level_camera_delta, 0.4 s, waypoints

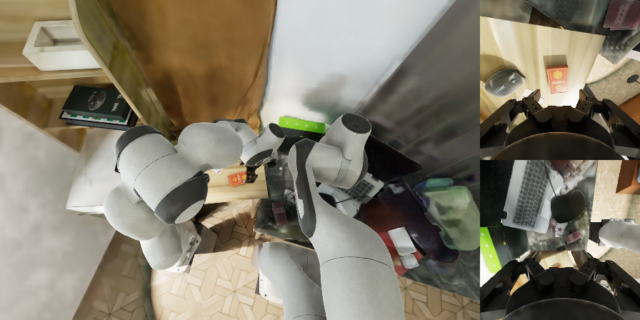R 272 768 268, -2 100 -4, -27 -4 -96, 85. L 23 968 340, -34 93 -16, 21 -8 -97, 85. Camera 1055, 1 92 39, 100 -1 0

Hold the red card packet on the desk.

L510530500508495509500
